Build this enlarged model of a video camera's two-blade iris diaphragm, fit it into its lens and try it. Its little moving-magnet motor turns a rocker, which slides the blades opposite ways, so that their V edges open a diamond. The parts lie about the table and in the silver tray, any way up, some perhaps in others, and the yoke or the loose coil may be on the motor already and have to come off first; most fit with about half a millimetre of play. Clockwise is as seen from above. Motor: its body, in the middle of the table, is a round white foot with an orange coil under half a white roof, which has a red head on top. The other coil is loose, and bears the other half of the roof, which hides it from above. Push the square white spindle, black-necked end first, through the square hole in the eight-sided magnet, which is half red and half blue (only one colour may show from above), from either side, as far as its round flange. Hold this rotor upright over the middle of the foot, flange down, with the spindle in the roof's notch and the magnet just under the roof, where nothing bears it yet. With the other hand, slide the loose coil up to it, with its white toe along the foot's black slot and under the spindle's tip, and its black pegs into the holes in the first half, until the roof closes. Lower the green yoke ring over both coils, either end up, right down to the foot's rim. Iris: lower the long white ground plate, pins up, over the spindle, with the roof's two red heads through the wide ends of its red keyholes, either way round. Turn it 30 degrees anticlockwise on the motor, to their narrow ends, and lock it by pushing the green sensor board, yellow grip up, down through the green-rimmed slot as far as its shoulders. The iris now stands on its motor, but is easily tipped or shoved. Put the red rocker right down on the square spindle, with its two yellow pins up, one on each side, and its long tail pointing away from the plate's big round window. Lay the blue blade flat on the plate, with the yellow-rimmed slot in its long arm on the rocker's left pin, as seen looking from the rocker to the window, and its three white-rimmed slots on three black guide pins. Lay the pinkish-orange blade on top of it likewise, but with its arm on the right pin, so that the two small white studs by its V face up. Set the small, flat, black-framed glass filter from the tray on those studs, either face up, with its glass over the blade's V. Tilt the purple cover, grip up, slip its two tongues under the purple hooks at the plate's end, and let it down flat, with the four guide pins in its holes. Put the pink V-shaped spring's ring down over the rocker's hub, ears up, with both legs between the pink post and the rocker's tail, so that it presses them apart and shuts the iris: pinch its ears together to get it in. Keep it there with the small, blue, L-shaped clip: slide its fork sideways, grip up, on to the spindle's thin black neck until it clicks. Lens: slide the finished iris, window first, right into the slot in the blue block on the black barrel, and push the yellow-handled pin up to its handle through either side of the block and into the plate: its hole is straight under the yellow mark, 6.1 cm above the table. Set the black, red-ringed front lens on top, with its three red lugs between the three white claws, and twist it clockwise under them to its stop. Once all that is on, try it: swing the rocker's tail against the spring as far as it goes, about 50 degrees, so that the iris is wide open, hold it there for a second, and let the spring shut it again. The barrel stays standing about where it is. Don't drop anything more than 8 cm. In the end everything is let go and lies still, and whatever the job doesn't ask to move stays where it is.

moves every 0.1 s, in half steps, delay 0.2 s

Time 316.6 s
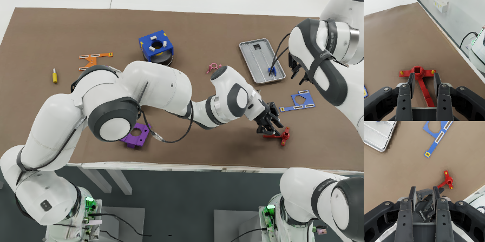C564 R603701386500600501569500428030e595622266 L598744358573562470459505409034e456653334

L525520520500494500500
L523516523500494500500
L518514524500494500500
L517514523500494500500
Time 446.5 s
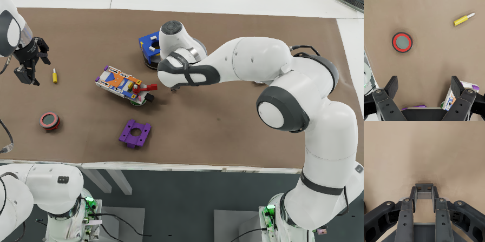C564 R496758414501600502524502403027e571641336 L387701386500600500520500598084e400623267

R500500500500500500510
hold
hold
hold
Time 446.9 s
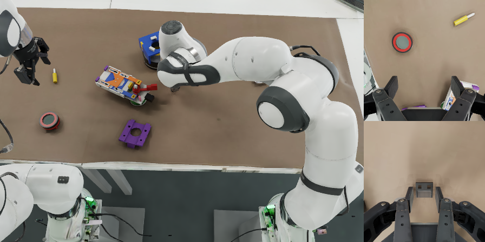C564 R496757414500600502524502403037e571641335 L387701386500600500520500598084e400623267

hold
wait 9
R500492500 L525504506499498499468
R500484500 L549508513499494499468
R500470500 L576514520499492499469
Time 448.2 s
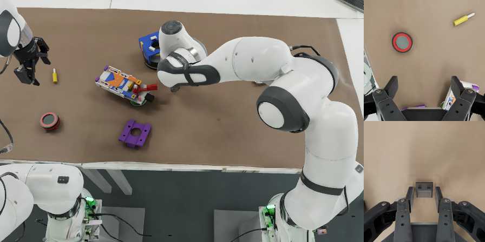C564 R496757414500600502524502403037e571641335 L387701386500600500520500598084e400623267

R500458500 L596520526499490499484
R500454497 L597526530499488496500
R509450494 L597528536500488494500
R517450492 L596530540500488494500
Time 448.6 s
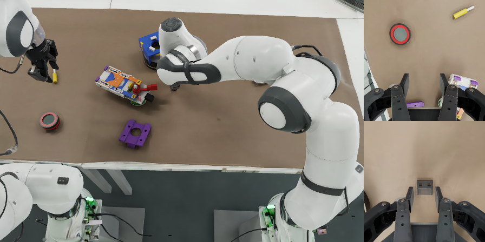C564 R496754414501600502524502403037e572640334 L396702387498600500518500598052e401623268

R525452489500498500500 L597530541500488494500
R548452483499496501500 L600530541500488494500
R569454476 L603528544500486494500
R585454469499494501500 L602526546500486492500
